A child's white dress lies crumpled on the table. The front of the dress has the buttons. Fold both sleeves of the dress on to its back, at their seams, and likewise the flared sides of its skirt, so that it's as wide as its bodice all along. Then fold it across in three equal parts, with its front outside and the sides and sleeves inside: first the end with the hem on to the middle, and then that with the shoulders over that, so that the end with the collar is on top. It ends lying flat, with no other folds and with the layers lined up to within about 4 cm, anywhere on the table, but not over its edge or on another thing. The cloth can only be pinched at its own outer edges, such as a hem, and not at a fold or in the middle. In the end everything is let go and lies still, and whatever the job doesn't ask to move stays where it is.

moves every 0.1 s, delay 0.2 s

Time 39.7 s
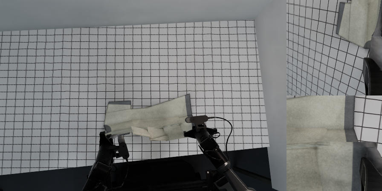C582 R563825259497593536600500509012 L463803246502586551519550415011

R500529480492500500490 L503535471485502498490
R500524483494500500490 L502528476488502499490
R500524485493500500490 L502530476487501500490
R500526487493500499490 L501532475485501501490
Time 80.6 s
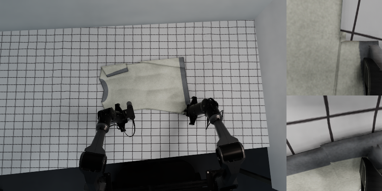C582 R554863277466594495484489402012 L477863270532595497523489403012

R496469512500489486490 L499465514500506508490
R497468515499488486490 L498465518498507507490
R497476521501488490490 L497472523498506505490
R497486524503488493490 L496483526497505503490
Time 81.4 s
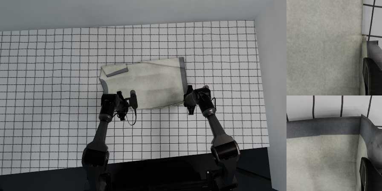C582 R553849290485599499502499400012 L477849284522597493513490401011

R499510514501495499521 L496508514501501500525
R500510509500497499511 L497508510500501500519
R501510510500498499513 L496507512501501500514
R500510514501499499508 L496505516502500500500
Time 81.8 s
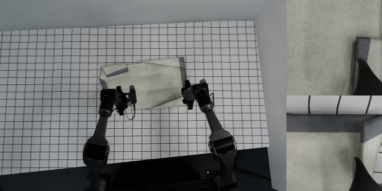C582 R551852296484599501509502400031 L476852290522597495511492401032

R499503521503499500500 L495495522505498500500
R499496525506500500500 L494487525508497499500
R500485524508498500500 L492478522508494499500
R500478521510496499500 L489473517508491499500
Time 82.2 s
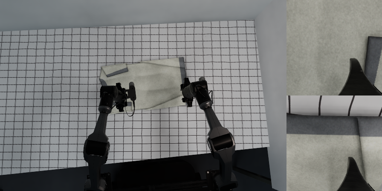C582 R551853301484599503509505401041 L476853295523597498511495401041

R502480516509491495500 L486476511505487498500
R503483512509487492500 L483479507502484498500
R503490508508482489500 L480485505500481498500
R501496504507479487500 L479490502498479498500
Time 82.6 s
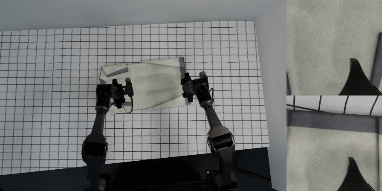C582 R551848307485598512514514402041 L472847300524597505520500402041

R500500503505478486500 L478493500497479499500
R500502504505478486500 L478494499497479499500
R500503504504478486500 L478495499500478499500
R502506504503478486500 L477495499502477499500
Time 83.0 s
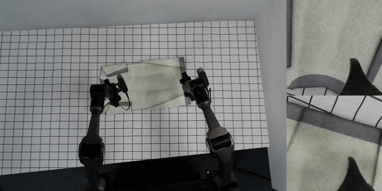C582 R553847309494599516535517408041 L466845301523597507541497409041

R502507504502478486500 L477495501506476500500
R501508505502478486500 L476494504509475500500
R501507504501479486500 L476494505511475501500
R501507504501479486500 L476494505512475501500
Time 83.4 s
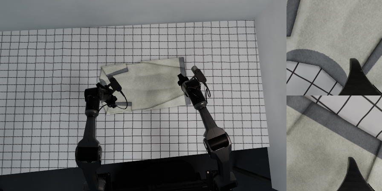C582 R555848310503598519557513419041 L460845299522597511561495421041

R501507505502479487500 L475494505512475501500
R501506505502479487500 L475494505512475501500
R500508505505479489500 L475493505512475501500
R500508505507479490500 L475493504512475501500
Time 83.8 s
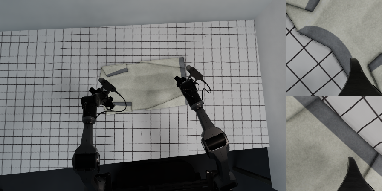C582 R556850311512597521575505434041 L453845299516596525580502440041

R499507506510478492500 L474493504512476500500
R498502508512477493500 L474493504512476500500
R497500509513476493500 L469493504511479500500
R497500509513476493500 L464494503511481500500
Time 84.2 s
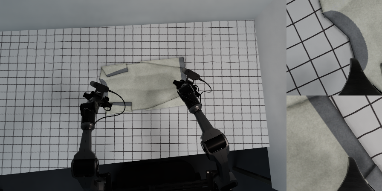C582 R558854311516594529588500452041 L446845299507593536593507463041

R496499508511479494500 L460495502509487501500
R495499508510482495500 L462496502507491501500
R495498507508485496500 L467496502505495502500
R495497506507487497500 L474496502504497501500
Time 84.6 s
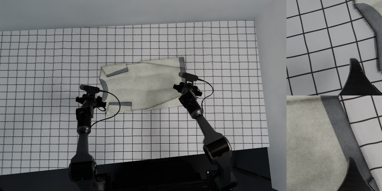C582 R559855313514589543596499472041 L435846299499590543598509482041

R495497504505491498500 L484496502504498501500
R496497504506491498500 L487497502503499501500
R497497505506490498500 L487498502503499501500
R497498505506490498500 L487499502
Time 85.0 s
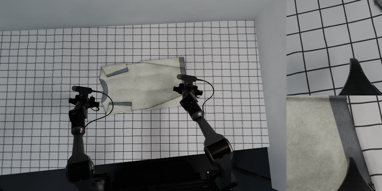C582 R559855314511587549599497483041 L428845299497589545598510485041

R497497506506491498500 L487499502
R498497505505491498500 L488500503
R498496505504493498500 L491500503
R499498506506489497500 L493500503
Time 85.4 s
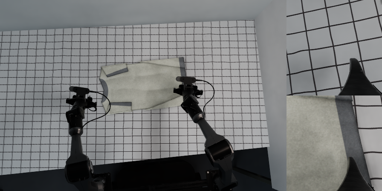C582 R559856315508584553600496492041 L424845298497589545598511486041

R499499506508485496500 L495499504
R499499506508484496500 L495498504
R498498506507487497500 L496498504
R497496505505492499500 L496498504
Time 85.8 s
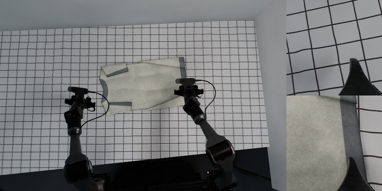C582 R559857315504581558600492503041 L423846298497589545598511485041

R497496504503496500500 L497498504
R497496503 L497498504
R497496503 L497498503
R498496503 L498499502
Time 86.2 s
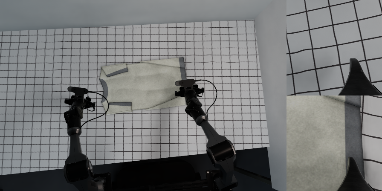C582 R559857316501579561599490511041 L423846299497589545598511486041

R498497503
R498497502
R499498502
R499498501
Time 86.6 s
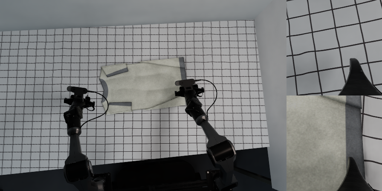C582 R559857317500579561599491511041 L422845299496588547598512486041

R499498501
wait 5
R500503500
R501506500
R501508500
R502511499
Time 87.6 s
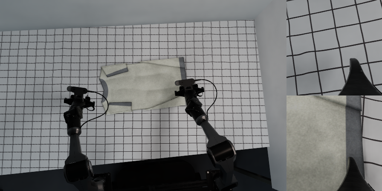C582 R559856317500578562599490512041 L422845299496588547598512487041

R503515498
R504517497
R504519496
R504520495
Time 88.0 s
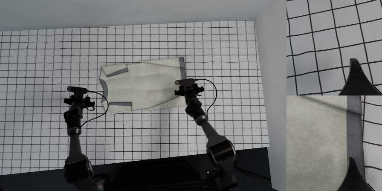C582 R558856318499577564599491512041 L422845299496588547598512487041

R504519495
R504520495
R503520496
R503519496
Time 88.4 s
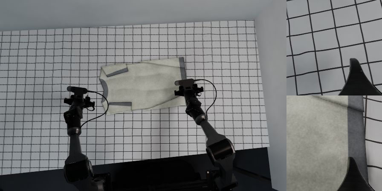C582 R558858318499577564599491512041 L422845299496588547598511487041

R504519495
R504519495
R504519495
R504519495
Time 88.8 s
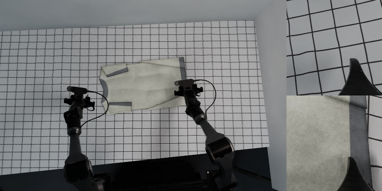C582 R558861318499577564599491512041 L422845299496588547598511487041

R504520494
R504519494
R504519494
R503520495497501499500
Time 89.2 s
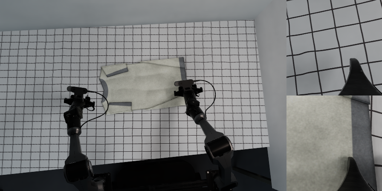C582 R558864318499577564599491512041 L422845299496588547598511487041

R504521494497501499500
R504520493496501499500
R504519492496500498500
R505519492496500498460
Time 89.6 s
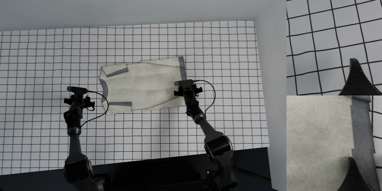C582 R558864319498576565599492512041 L422845299496588547598511487041

R505519492495500498460
R500500500500500500473
R500500500500500500489
R500502499500501500489
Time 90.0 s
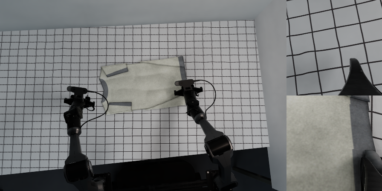C582 R559864319498576566599492512012 L422845299496588547598511487041

R501502499500500500489
R500502499
R498497498498500501490
R497492498497501501490
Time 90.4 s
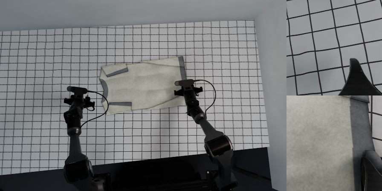C582 R559864320498575566599492512012 L422845299496588547598511487041

R491478498498501503490
R486464498499501504490
R488468499501501503490
R486465499500501503490
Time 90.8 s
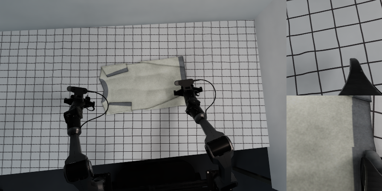C582 R558862319497577564599494512012 L422845299496588547598511487041

R484464498499501503490
R484466497
R481463497499500503490
R479462496499500503490
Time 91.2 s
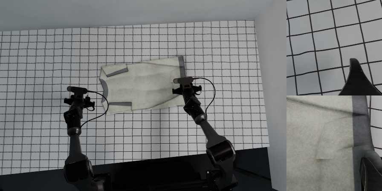C582 R554852319496577563599497511012 L422845299496588547598511487041

R480465496498500503490
R476464495
R473463494
R472464494
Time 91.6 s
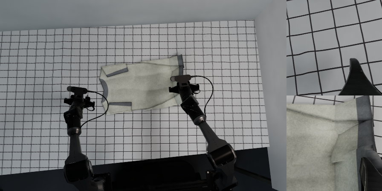C582 R548841319494578562599499510012 L422845299496588547598511487041

R469463493
R467464493
R468468493
R466475493498499500490
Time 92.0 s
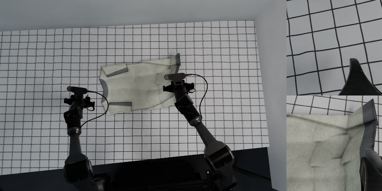C582 R540830318494578562599500510012 L422845299496588547598511487041

R462481492
R464486492
R462494491498499498490
R458500490499499497490
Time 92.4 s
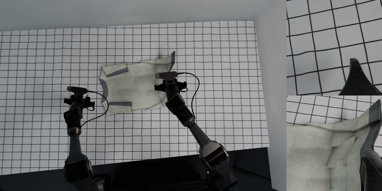C582 R529821318494578563599500510012 L422845299496588547598511487041

R464504492499500497490
R467513492500500495490
R468520493500500495490
R473520495500501495490
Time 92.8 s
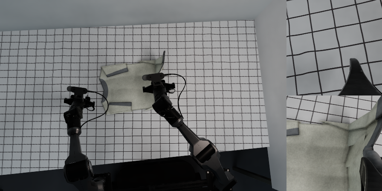C582 R516821316495578562599497512012 L422845299496588547598511487041

R474526494500501495490
R475530494501500494490
R480526495501500495490
R481529495501500495490
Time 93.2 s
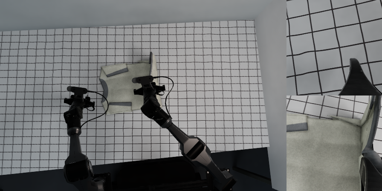C582 R507828315499578562599492512012 L422845299496588547598511487041

R480532495501500496490
R486523496501500497490
R485525496501499498490
R481525495502499498490
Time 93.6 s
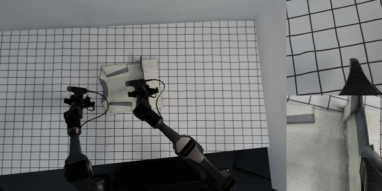C582 R501839314503578563598487513012 L422845299496588547598511487041

R480521497503499500507
R481519496503498501500
R487517494501499500523
R490518495500499500523
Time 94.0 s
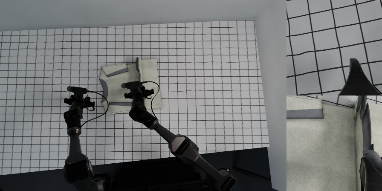C582 R496845314502576565598485513012 L422845299496588547598511487041

R492519496499499500521
R491517497500499501509
R482511497503497503500
R474507496505494505500
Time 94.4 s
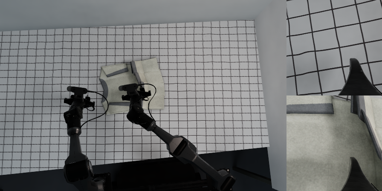C582 R493850312501575566598486514039 L422845299496588547598511487041

R472492495506493506500
R472478495507492507500
R489467497504496505500
R505458500501500503500
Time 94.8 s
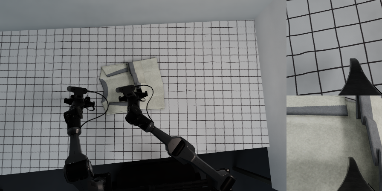C582 R487852312494572569598490518041 L422845299496588547598511487041

R508465500
R522475502496504499500 L505502500
R533483503492507498500 L510503501
R539486503490508497500 L512504502499499501500
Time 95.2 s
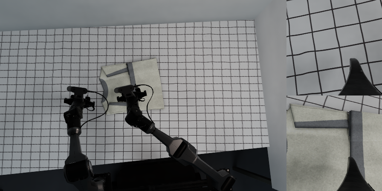C582 R486842312491571570598493520041 L422845299496588547598511487041

R543486503491506499500 L523506504
R543486502493504501500 L531509504500500501500
R540486502495502503500 L534511505
R533485504498501505500 L533513505501501499500
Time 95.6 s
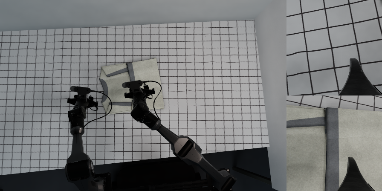C582 R498838313499577564599491513041 L427847300496589546599511487041

R527486503499500506500 L528512505
R521488502500500505500 L523511504
R517490501500500505500 L519509503
R513492501500500504500 L515507503
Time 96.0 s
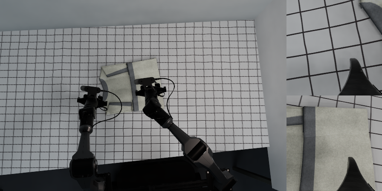C582 R511834314498579561599494511041 L438851301497589546599510486041

R509493501500499504500 L512505503
R507493500500499503500 L510504503
R506494500500499503500 L509504502
R506494500 L508504502
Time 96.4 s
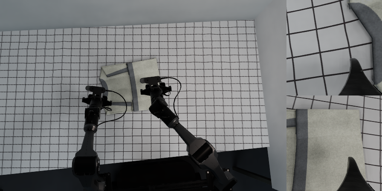C582 R515833315496579561599497511041 L442854301497589546599510487041

R507494500 L508504502500501500500
R507493500 L509504502
R505494500 L507502502
R501495500 L505500502
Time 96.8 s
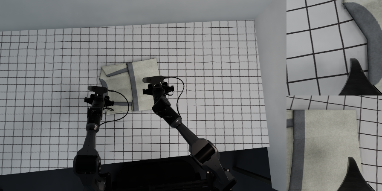C582 R518832315495579561599498511041 L445855301497589546599510487041

R499496500 L502499503
R499496499 L501498503
R499496499 L501498503
R499496499 L501498503
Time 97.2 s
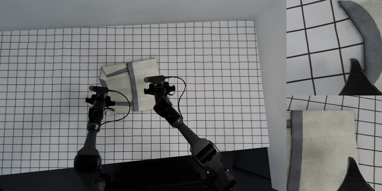C582 R519832315495579561599499511041 L446856301497589545599510486041

R499496499 L501498503
R500498500 L501498502
L501499502
L501499502
hold
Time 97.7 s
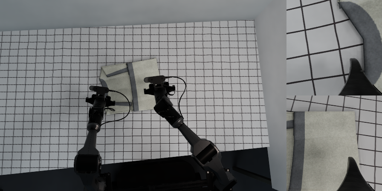C582 R519831315493579561599500511041 L446856301497589545598510486041

hold
hold
hold
hold
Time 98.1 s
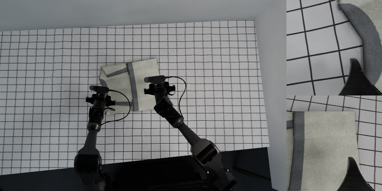C582 R519831315493579561599500511041 L446856302497589546598511486041

L500503501
L500505502
L501507503
L501507503
L501507503
L501507503
L501507503
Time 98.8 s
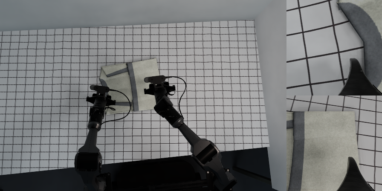C582 R519831315493579561599500511041 L446858302497589546598511486041

L500508502
L500507501
L500507500
L500508499
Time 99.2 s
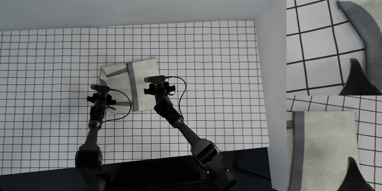C582 R519831315493579561599500511041 L446861303497589546598511486041

L500508498
L500510497
L500511496
L500511496
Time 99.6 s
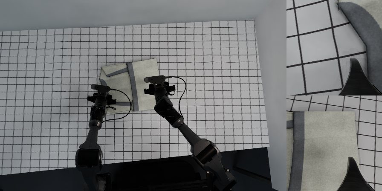C582 R519831315493579561599500511041 L447862304497588547598511486041

L499511495
L499512495
L499513495
L500500500500500500500
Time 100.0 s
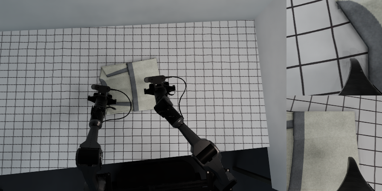C582 R519831315493579561599500511041 L447864305497588547598511486041

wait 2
L500502499
L500501499
hold
L500501499499500500460
L500501498499500500460
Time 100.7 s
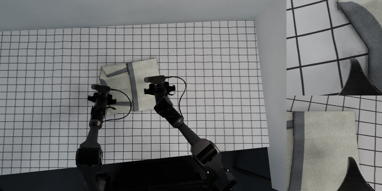C582 R519831315493579561599500511041 L447863305497588548598511486041

L499501498499500500473
L499500498500500500489
L499500499500500500489
L499500499500500500489
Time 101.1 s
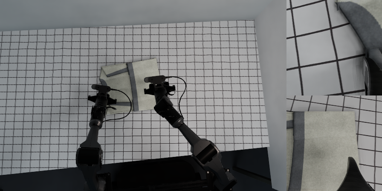C582 R519831315493579561599500511041 L447864305497588548598511486012

hold
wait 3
R506499499500500501500 L502494500498498499490
R512499497 L504488500496497499490
R525499495 L509476501493495497490
